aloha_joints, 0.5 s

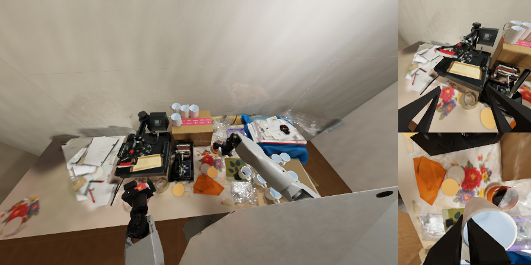R joints 8 -25 5 100 48 -39 80, 438 -285 212, 10 22 -97, 85 -53 -3, 8. L joints -31 3 3 -125 3 27 -1, 440 258 367, 92 3 -40, 3 -100 -2, 89. Torso joints -42. Base. Head -25 54. Camera 177 29 991, 54 -25 -80, -43 -90 -1
[-0.548, 0.057, 0.061, -2.182, 0.059, 0.477, -0.010, 0.99, 0.137, -0.441, 0.081, 1.748, 0.837, -0.686, 1.391, 0.09, -0.042, 0.000, 0.000, 0.000, -0.438, 0.938]

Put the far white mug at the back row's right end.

[-0.548, 0.057, 0.061, -2.182, 0.059, 0.477, -0.010, 0.99, -0.035, -0.575, 0.118, 1.864, 0.868, -0.808, 1.665, 0.00, -0.042, 0.000, 0.000, 0.001, -0.438, 0.938]
